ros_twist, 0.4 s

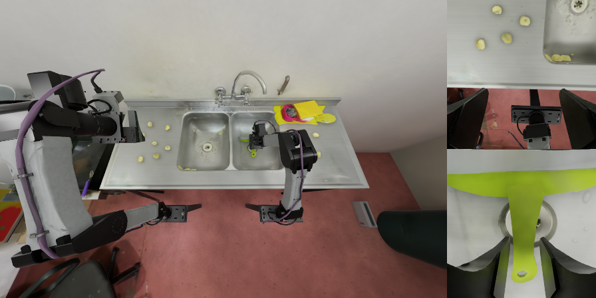R 421 -216 36, 40 5 -92, 4 -100 -4, 36. L 275 343 468, 48 3 -88, 1 -100 -2, 87. Camera 62 -2 883, 38 0 -93, 0 -100 0

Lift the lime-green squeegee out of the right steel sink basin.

right_twist: {linear: {x: -0.002, y: -0.001, z: 0.011}, angular: {x: -0.01, y: 0.01, z: 0.00}}
right_gripper: {position: 0.000}
left_twist: {linear: {x: 0.000, y: 0.000, z: 0.000}, angular: {x: 0.00, y: 0.00, z: 0.00}}
left_gripper: {position: 0.087}
